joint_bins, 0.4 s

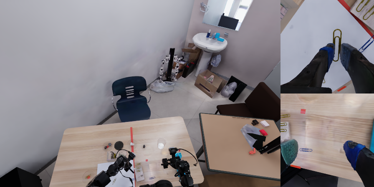R joints -30 45 25 113 65 6 -64, 229 -247 187, 45 29 -84, 13 -96 -26, 59. L joints -27 -21 56 88 -34 2 79, 241 46 78, 7 -11 -99, -73 -69 3, 8. Camera -83 -59 1281, 67 -4 -74, -9 -100 -3

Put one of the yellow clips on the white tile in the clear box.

128 128 128 128 128 128 128 162 129 112 103 121 117 150 124 7
